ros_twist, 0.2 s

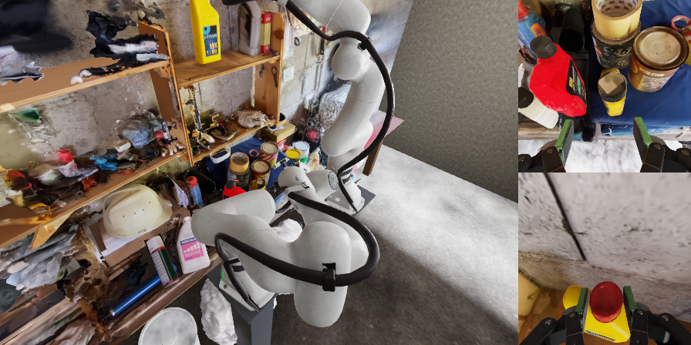R 579 -68 829, 77 27 -59, 28 -96 -6, 40. L 154 -12 140, 79 8 -61, 6 -100 -6, 67. Camera -425 614 976, 54 -52 -66, -69 -72 0

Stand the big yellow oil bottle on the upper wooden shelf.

right_twist: {linear: {x: -0.012, y: 0.013, z: 0.003}, angular: {x: 0.02, y: 0.01, z: 0.02}}
right_gripper: {position: 0.019}
left_twist: {linear: {x: -0.002, y: -0.006, z: -0.002}, angular: {x: -0.01, y: -0.01, z: -0.02}}
left_gripper: {position: 0.066}
